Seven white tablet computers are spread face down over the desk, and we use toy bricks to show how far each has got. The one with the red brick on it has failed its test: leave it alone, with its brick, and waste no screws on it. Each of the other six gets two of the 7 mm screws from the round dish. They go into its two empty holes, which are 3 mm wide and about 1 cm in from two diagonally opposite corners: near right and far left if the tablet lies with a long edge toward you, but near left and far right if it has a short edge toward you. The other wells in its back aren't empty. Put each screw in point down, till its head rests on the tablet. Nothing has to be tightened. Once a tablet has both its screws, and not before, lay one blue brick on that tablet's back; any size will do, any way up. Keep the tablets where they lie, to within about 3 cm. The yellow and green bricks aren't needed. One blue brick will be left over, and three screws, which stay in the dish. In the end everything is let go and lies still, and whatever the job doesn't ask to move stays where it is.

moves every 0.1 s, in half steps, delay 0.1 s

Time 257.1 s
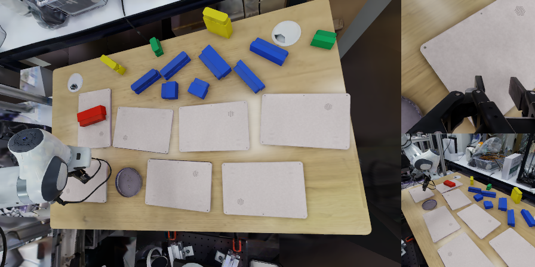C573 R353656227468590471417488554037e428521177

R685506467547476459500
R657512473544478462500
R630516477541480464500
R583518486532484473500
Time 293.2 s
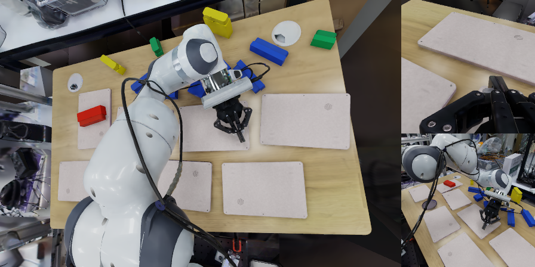C573 R494660264532544416408494462002e454573219

R476494512497506502498
R477490509498504504498
R476488507496504505498
R476484505497504507498
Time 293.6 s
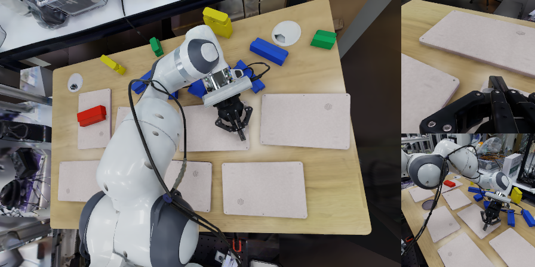C573 R494663265532543416407496463002e454578220

R475480503497504507498
R477480502497504507498
R476478500497504507498
R476478500497504507498
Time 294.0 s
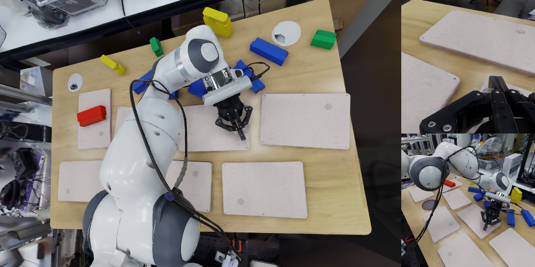C573 R494662265532543415407496463002e454579220

R477482502499502508498
R481490501499502508498
R484496499499502508498
R490500497500502507498
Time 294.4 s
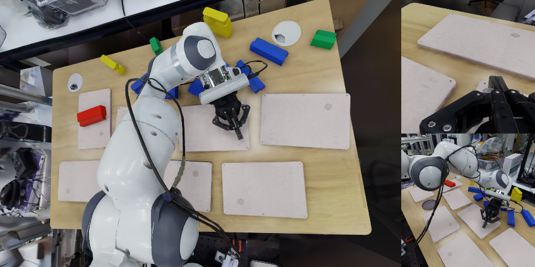C573 R491660265531542415407495463002e453580221

R496502498
hold
hold
hold
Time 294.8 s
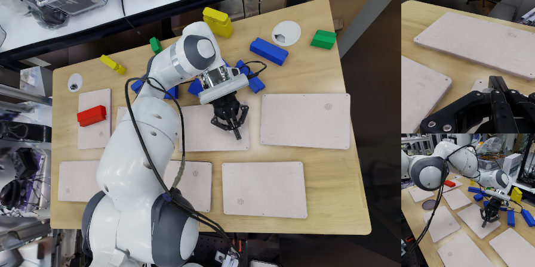C573 R491660265530543415407493464002e453580221

hold
hold
hold
hold
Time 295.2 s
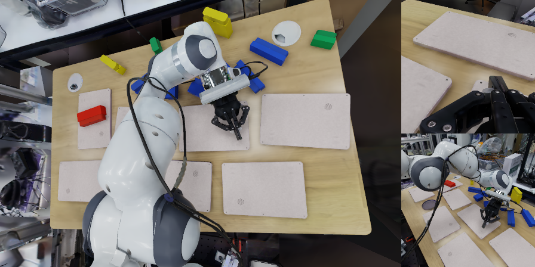C573 R491660265529543414407492464002e454579220

hold
R508500490
R513502481
R521504468
R527506459
R528506456
